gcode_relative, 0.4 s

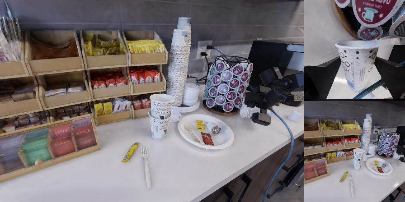R 438 -179 43, 50 -30 -82, 54 -63 56, 77. Camera 99 537 417, 80 -38 -47, -43 -90 2

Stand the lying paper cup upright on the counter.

G91 G1 X-7.7 Y15.3 Z-0.1 A0.0 B0.0 C0.0 S74.9
